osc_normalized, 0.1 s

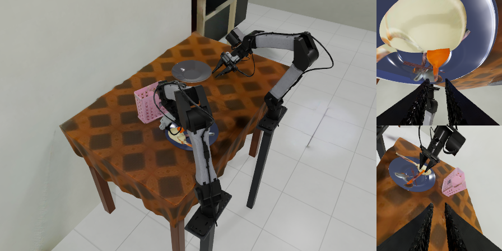R 280 -209 217, 40 78 -48, 85 -11 52, 24. L 289 17 80, -20 -45 -87, 83 -55 9, 31. Camera -258 837 983, 40 -61 -68, -84 -55 0

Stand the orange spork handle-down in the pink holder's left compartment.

[0.000, 0.000, 0.000, 0.000, 0.000, 0.000, 0.49, 0.003, -0.001, -0.015, 0.007, 0.002, 0.000, 0.34]
